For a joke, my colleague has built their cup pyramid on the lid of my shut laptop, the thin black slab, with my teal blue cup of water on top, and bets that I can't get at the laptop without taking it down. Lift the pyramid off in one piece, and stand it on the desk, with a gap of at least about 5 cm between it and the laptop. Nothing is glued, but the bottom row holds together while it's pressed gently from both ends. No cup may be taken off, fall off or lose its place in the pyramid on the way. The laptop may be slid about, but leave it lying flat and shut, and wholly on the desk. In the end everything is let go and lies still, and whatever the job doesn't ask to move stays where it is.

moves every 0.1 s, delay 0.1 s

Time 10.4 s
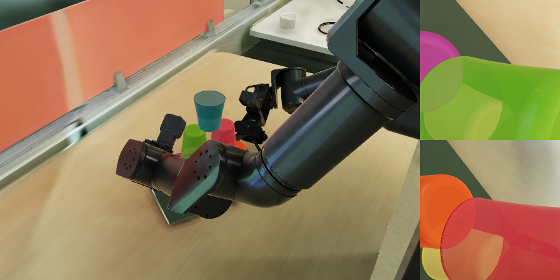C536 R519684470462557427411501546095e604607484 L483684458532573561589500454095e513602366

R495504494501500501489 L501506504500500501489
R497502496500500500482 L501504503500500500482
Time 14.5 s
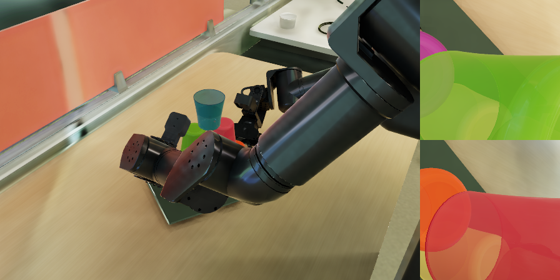C536 R517685468464559428411502546075e604608483 L484685460529575559589502454074e511601366

R492493498 L510494508503502499490
R492494498 L511495508502502498490e498498501
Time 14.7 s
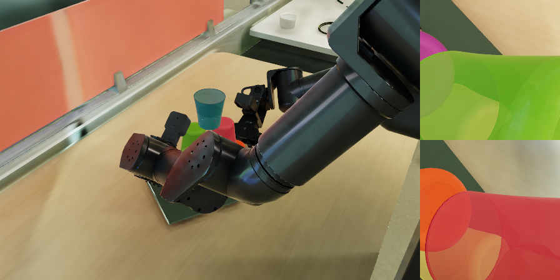C536 R517684468464559428411502546075e604608483 L483684460529575559589502454074e511601365

R492494498 L511495508502502498490e498498502
R492494498 L510495508502503499490
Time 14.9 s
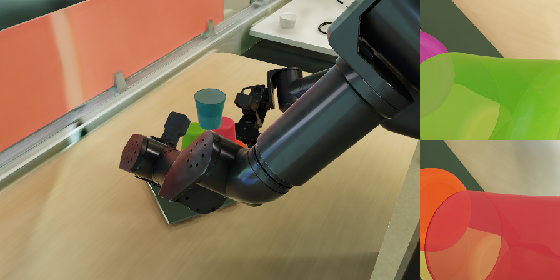C536 R517685468464559428411502546075e604608483 L484684460529575560589502454074e510601365

R492493498 L510495508502503499490
R491493498 L510495508502502499490
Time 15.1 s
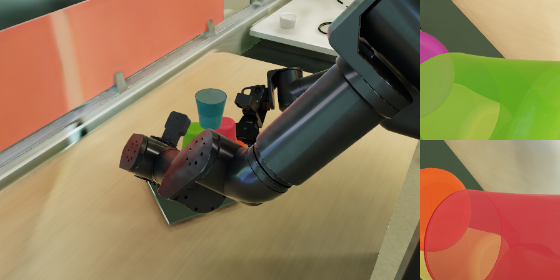C536 R517685468464559428411502546075e604608483 L484684460529575560589502454074e510600365

R491493497 L510495508502502499490
R491493498 L510495508502502498490
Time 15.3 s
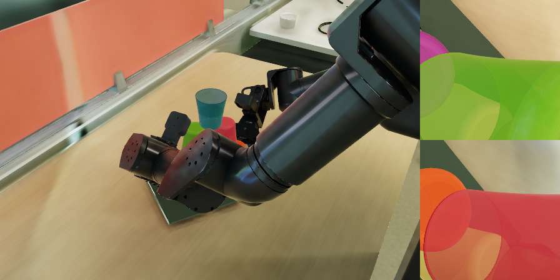C536 R517685468464559428411502546075e604608483 L484684460529575559589502454074e510600365

R492493498 L510496507502502498490
R492493497 L510496508502502499490
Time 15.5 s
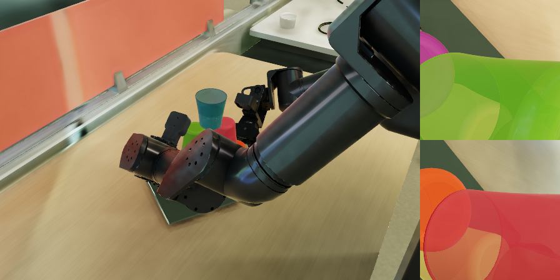C536 R517685468464559428411502546075e604608483 L484684460529575560589502454074e510600365

R491493497 L510495508502502499490
R492493498 L510495508502502499490
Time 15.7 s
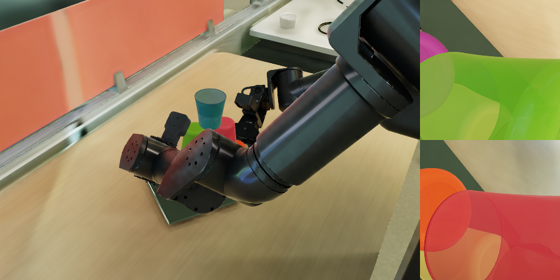C536 R517684468464559428411502546075e604608483 L484684460529575560589502454074e510600365

R492494498 L511495508502503498490
R492494498 L511495508502503498490
